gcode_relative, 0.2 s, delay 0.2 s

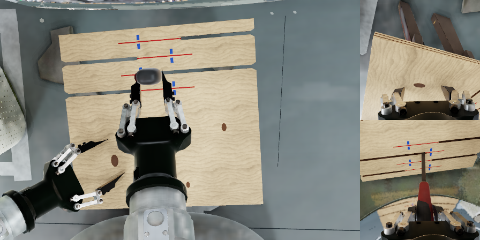R 510 -45 364, 71 13 -70, -3 99 16, 29. L 364 63 222, 26 -59 -76, 92 40 1, 66. Camera 529 -159 954, -13 13 -98, -4 -99 -12

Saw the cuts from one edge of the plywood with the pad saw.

T1 G91 G1 X-1.0 Y6.9 Z-30.0 A0.0 B0.1 C0.0 S0.0
T2 G91 G1 X0.5 Y0.2 Z0.8 A0.0 B0.0 C0.3 S65.1
